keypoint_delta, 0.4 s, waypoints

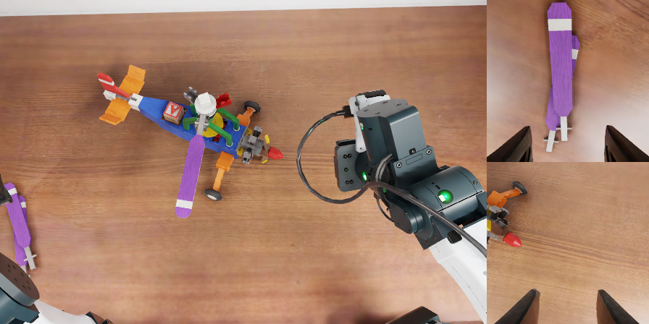R 166 658 273, -12 79 60, 98 1 18, 39. L -452 781 220, -2 100 3, 90 0 43, 50. Camera 904, -1 93 36, 100 1 0

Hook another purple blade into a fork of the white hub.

R500500500495499499504499501 L491521500501499493510500496
